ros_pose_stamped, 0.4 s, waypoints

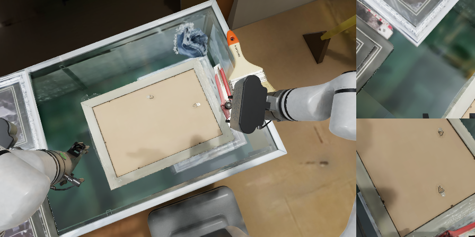R 345 -181 93, 28 24 -93, 88 -45 15, 55. L 351 206 133, 11 8 -99, 64 -77 1, 55. Camera 248 1 755, 18 -7 -98, -36 -93 0
right_pose: {position: {x: 0.3454, y: -0.1806, z: 0.0929}, orientation: {x: -0.832, y: -0.521, z: -0.186, w: 0.029}}
right_gripper: {position: 0.0554}
left_pose: {position: {x: 0.3512, y: 0.2064, z: 0.1332}, orientation: {x: -0.938, y: -0.338, z: -0.066, w: 0.017}}
left_gripper: {position: 0.0547}

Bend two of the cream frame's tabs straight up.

right_pose: {position: {x: 0.3188, y: -0.1327, z: 0.0791}, orientation: {x: -0.777, y: -0.621, z: -0.103, w: 0.011}}
right_gripper: {position: 0.0539}
left_pose: {position: {x: 0.3197, y: 0.1515, z: 0.0985}, orientation: {x: -0.850, y: -0.526, z: -0.039, w: 0.007}}
left_gripper: {position: 0.0542}
